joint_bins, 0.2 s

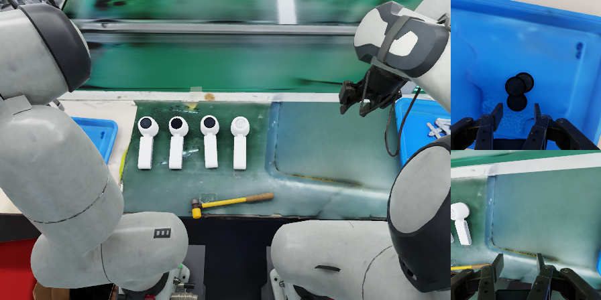R joints 0 -22 -22 -147 1 123 -21, 378 -313 231, 0 17 -98, 1 -98 -17, 53. L joints 9 14 33 -145 -20 156 55, 327 527 48, 2 -1 -100, 9 -100 1, 50. Camera -99 -5 907, 47 3 -88, 2 -100 -2

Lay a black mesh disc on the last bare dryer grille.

128 128 128 128 128 128 128 156 131 131 124 128 122 132 133 145
